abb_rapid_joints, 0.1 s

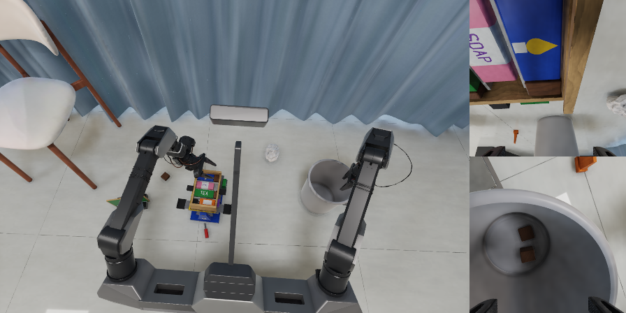R joints -32 126 -95 41 28 83, 336 -491 286, -9 26 -96, -90 39 19, 65. L joints -12 139 -91 0 -45 -97, 390 105 214, -5 -79 -61, 100 -9 3, 64. Camera -122 -13 1284, 49 1 -87, 6 -100 2
T_ROB_R: MoveAbsJ [-31.6,125.9,-94.7,41.3,28.2,83.0], vmax, fine, tool0;
T_ROB_R: g_MoveTo 65.3;
T_ROB_L: MoveAbsJ [-11.8,138.6,-91.5,0.4,-44.8,-96.7], vmax, fine, tool0;
T_ROB_L: g_MoveTo 64.4;

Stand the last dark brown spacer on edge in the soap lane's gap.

T_ROB_R: g_MoveTo 65.5;
T_ROB_L: MoveAbsJ [-8.6,135.2,-90.4,5.7,-39.9,-91.0], vmax, fine, tool0;
T_ROB_L: g_MoveTo 64.8;
